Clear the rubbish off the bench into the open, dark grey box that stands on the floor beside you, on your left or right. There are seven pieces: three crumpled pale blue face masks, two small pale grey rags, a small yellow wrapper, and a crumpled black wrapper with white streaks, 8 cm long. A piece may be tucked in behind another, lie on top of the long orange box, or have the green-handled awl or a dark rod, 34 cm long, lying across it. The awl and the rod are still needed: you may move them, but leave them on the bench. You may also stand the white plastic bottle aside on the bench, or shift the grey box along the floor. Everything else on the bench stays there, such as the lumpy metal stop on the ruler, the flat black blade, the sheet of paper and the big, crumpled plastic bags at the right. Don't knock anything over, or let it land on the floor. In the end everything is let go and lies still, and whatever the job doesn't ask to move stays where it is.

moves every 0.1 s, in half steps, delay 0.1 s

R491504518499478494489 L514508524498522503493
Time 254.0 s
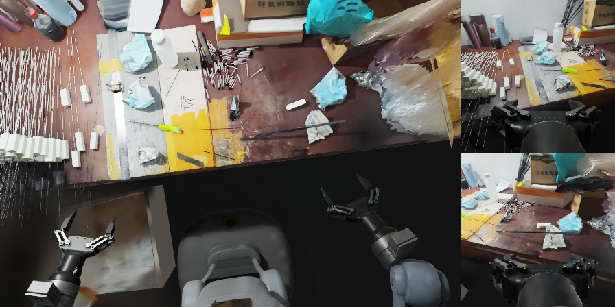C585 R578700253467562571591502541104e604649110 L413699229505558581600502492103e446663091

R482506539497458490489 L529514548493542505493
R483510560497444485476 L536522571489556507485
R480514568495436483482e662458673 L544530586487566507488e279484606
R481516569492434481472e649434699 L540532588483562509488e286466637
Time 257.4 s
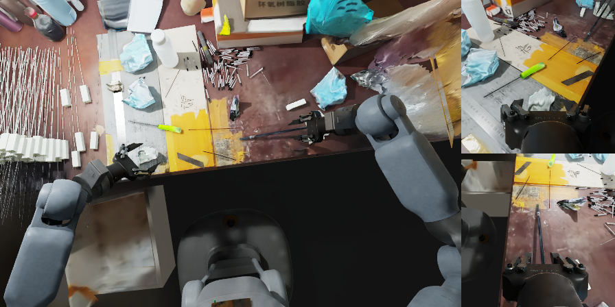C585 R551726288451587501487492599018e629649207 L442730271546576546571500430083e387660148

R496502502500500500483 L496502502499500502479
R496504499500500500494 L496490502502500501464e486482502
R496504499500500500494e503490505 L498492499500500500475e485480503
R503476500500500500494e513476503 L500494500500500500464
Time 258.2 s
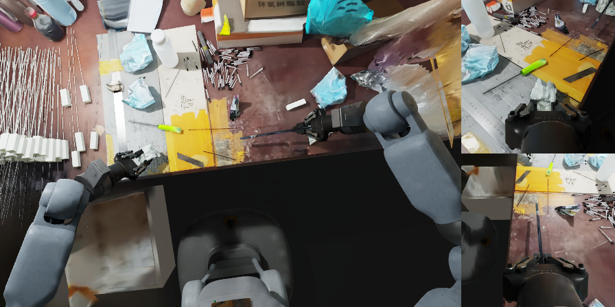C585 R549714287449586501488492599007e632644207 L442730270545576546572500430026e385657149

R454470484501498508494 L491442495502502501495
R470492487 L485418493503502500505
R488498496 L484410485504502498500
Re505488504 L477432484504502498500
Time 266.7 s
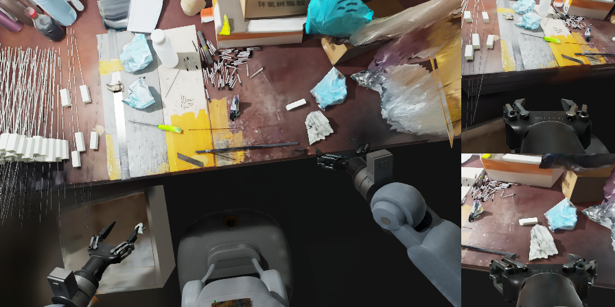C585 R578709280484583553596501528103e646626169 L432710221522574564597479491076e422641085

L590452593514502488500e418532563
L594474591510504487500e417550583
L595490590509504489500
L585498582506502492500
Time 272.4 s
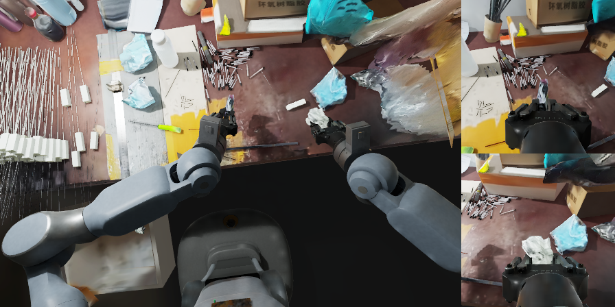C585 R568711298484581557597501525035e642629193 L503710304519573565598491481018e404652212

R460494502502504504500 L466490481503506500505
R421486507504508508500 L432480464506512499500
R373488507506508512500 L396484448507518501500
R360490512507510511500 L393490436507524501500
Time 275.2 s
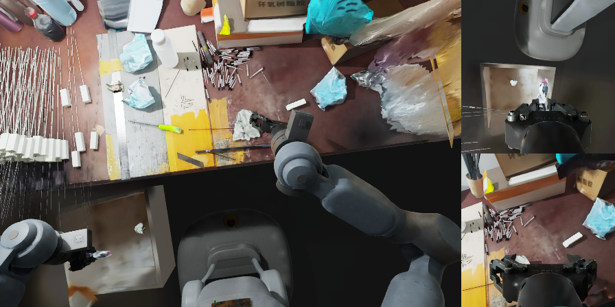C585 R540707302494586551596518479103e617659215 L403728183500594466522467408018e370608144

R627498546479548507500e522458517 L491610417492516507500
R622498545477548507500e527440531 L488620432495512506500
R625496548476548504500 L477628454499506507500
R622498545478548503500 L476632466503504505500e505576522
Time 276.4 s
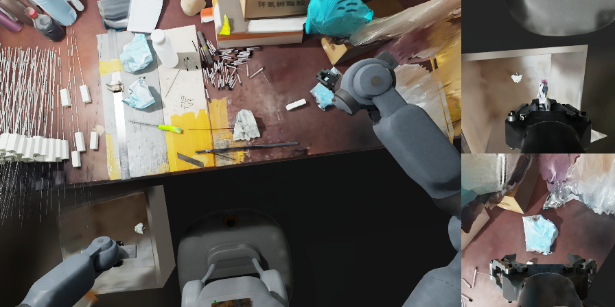C585 R579706315510597524569511428103e625634225 L393810169485597479512480403018e383654158

L464624487508500509500
R500504497 L459614491510500510500
Re508470503 L460598489509500512500
Re509466505 L462586490509502512500
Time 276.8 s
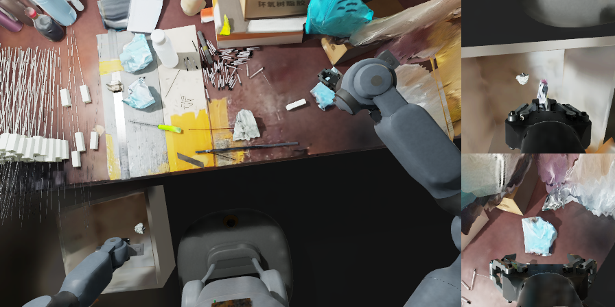C585 R579707315509597523569511428103e625632225 L390835169481597486512488401018e398672159

R506496502 L467566490507502511540
L469548488504500511540
L473522492502500507540
L483504492500500503526
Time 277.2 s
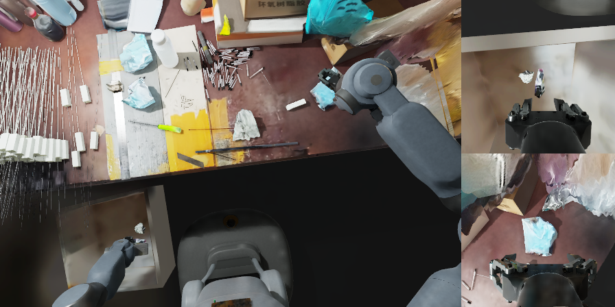C585 R579706315510597524569511428103e626630226 L387846169477597490512493401058e411683161

L487498494499500502514
L495500496500500500506
hold
hold
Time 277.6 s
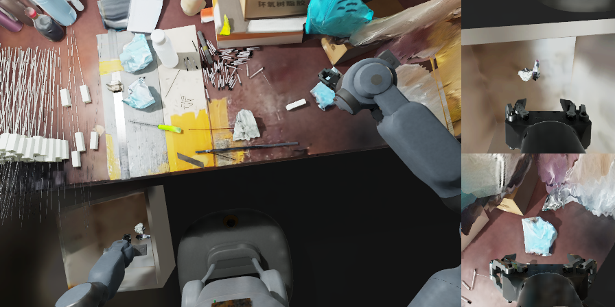C585 R579706315510597524569511428103e626629226 L385846168476597490512493401072e412683161

hold
hold
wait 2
L508482506505498497500
L515464510510496490500
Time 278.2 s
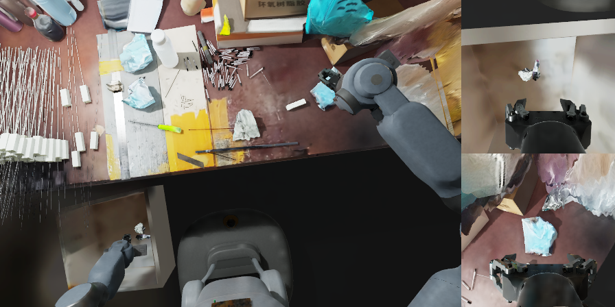C585 R580706315510597524569511428103e626629226 L386844169477597492512494401072e408680159

L530444513515492484505
L548436520518490481505
L560422524520488480507
L565408528525486481505
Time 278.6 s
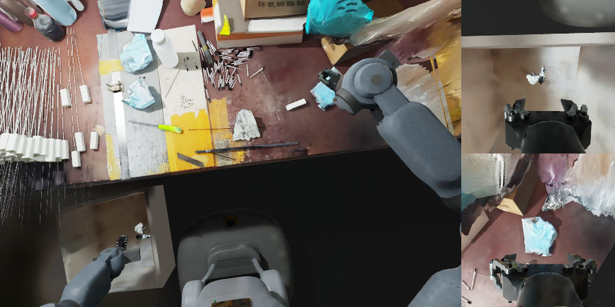C585 R580706315510597524569511428103e626629226 L390831172487599503520505402077e393666151

L571394530529484479508
L575384531529484479507
L573380530528482481509e458410447
L575380531528480481506e467416454
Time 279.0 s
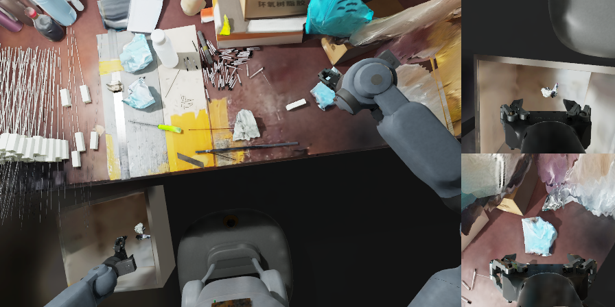C585 R580706315510597524569511428103e626629226 L401807179497597523534523409087e381648141

L572380528529480482509
L568378530529480482507
L565378531526480483510
L560378534527480485507
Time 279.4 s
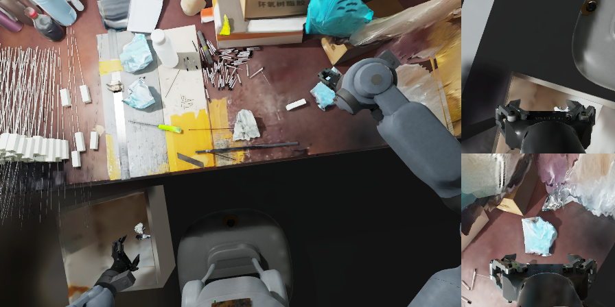C585 R580706315510597524569511428103e626629226 L412782187502590544550537422097e375631137

L554376538527478485506
L550378537525478484500
L542376543527478485500
L538376542527476485500
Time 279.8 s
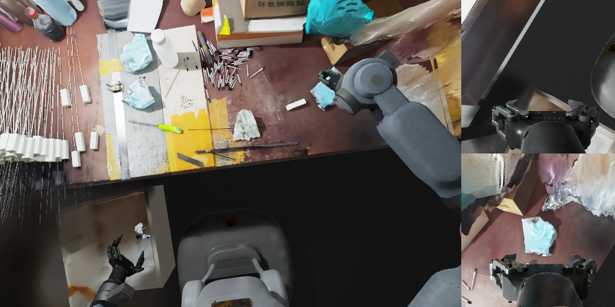C585 R580706315510597524569511428103e626629226 L420756196501578562566546441102e372618140

L534378544525476484500
L529380543522476485500
L526378548521478483500
L526378551521480483500
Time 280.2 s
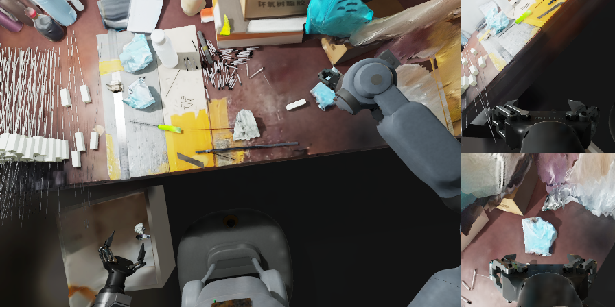C585 R580706315510597524569511428103e626629226 L425730207496565576580548463102e370609144

L537386560518482481500
L551396565516486477500
L571412581514492473500
L586434585509496469500e501520493
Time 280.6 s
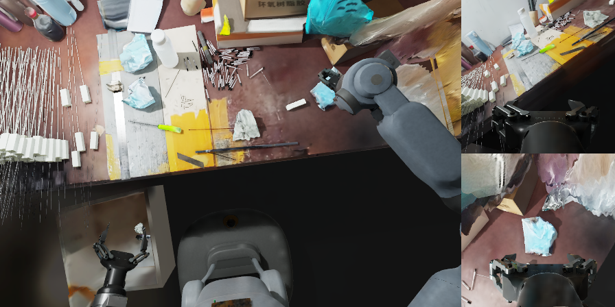C585 R580706315510597524569511428103e626629226 L434709221497557582589538476102e370605147

L600460589503500467500
L608484582493504467500
L599488581488502470500
L591490579487500474500
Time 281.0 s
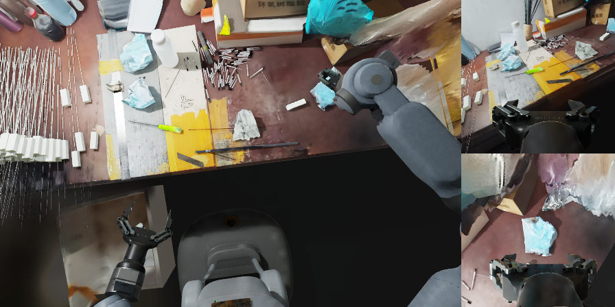C585 R580706315510597524569511428103e626629226 L455706237511561578596515475102e373622141

L587492574486500479500e558678465
L578496569484498482500e572680498
L576496568482494484500
L580496573483494489500
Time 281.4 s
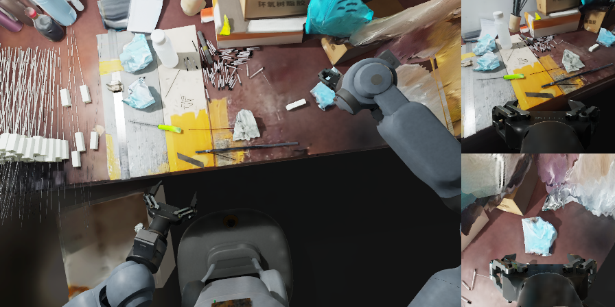C585 R580706315510597524569511428103e626629226 L472706250518570569597499476102e386654144

L593498576483492492500
L598498585484488495500e579576694
L603500589483486499500
L603504589482484504500
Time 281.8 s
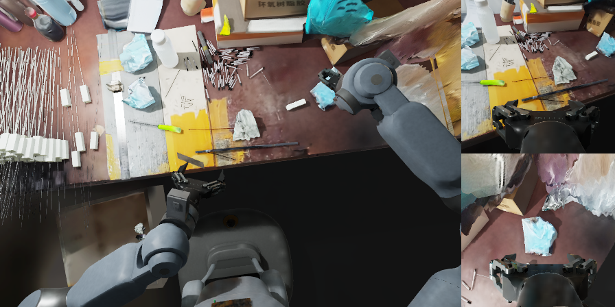C585 R580706315510597524569511428103e626629226 L492706266515578560599492486102e404672177

L606508586482484504500e582462707
L603510583483484502500e530370740
L560500583492488507500
L549500561493492505500
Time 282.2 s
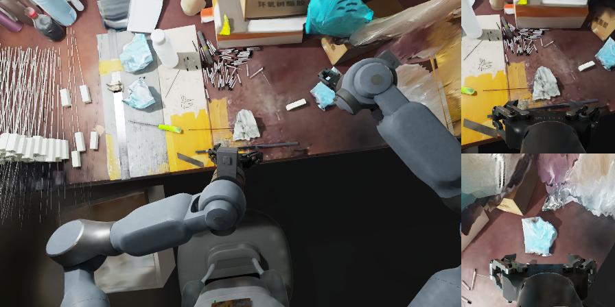C585 R580706315510597524569511428103e626629226 L513707281510585552600491497102e420667210

L526508525495494503500e528470545
L504500514e505482519
L497504500
L499502502
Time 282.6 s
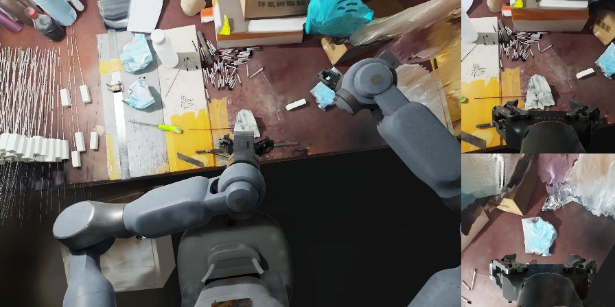C585 R580706315510597524569511428103e626629226 L516708284507586551600492500102e425661219

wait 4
R514526521 L502516530
R529550543 L503534561
R535574546501500498500 L500552568500498500500e504476521
R532582543 L499566563e504478521
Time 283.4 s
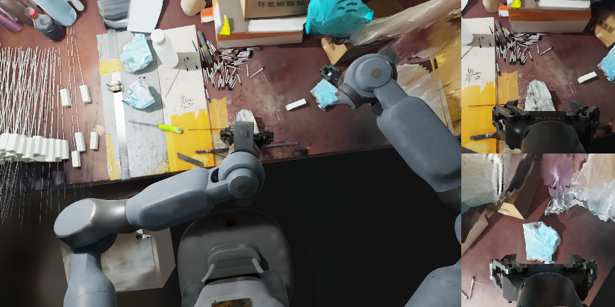C585 R584714323509596526569512429103e624631227 L518714294508586551600491499102e427660220

R521584524 L497572543
R513580516 L499574524
R508572509 L501570511
R507566508 L501562508
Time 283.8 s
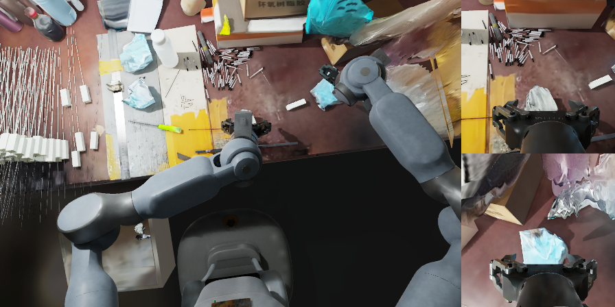C585 R587730327509596526569512429103e620636229 L517728301508586551600491500102e428660222

R504530501498500499478 L500530503498500499483
R501502496497500500478 L501502493498500499483
R497496495499500502461 L502488494500500500469
R492500491499500502469 L502488494500500500478
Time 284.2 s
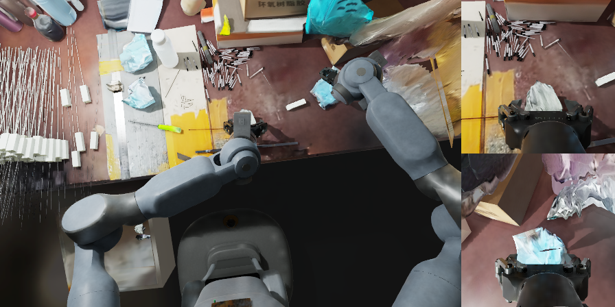C585 R589731328510596525568512428084e619637230 L517732300507586550600491500081e429660221

R488504493499498502460 L501492498501500498468e494486508
R489506494500498500467 L500494500501500498478e493486509
R492502497500498500480 L500496500502502501468
R492500497500498500491 L504498498500502500472
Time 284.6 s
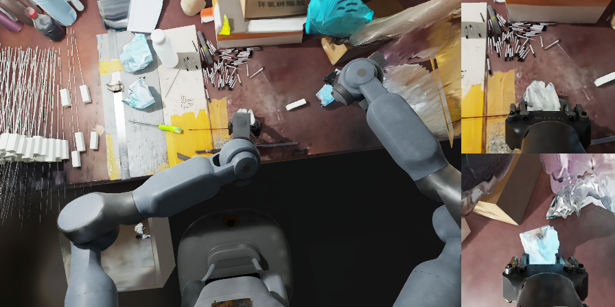C585 R588732328510596525568512428045e619637230 L517731300508586550600491500059e428659222

R495472496500500500492 L503498500500500500472
R497444495498500499493 L503496500500500500473
R487416497502496501493 L501468496
R477408494503492502490 L502442491
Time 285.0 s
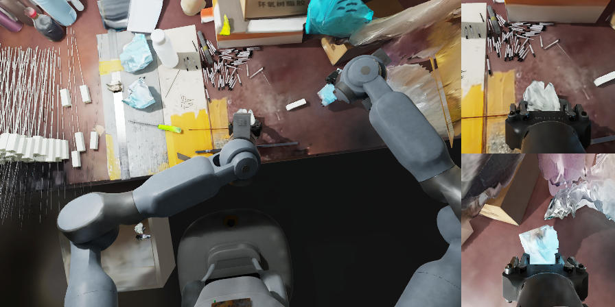C585 R587723326510597524569511428045e621634229 L517729299508586550600491500059e427658223

R471428492503490502490 L495416491
R463452492503488502490 L487410484502504497490
R476478491500492500490 L478428486504506495490e450462502
R491490498 L474452485504506495490e447464496
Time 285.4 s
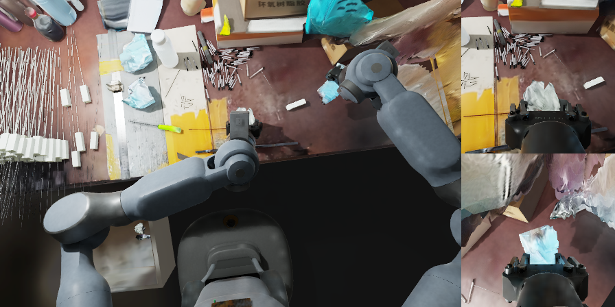C585 R582712324508596526573512433044e623631228 L514713297510586551599489498059e422654223

R496498502 L485478490
R494500501 L499494494
R494498501 L502500497
R497498500
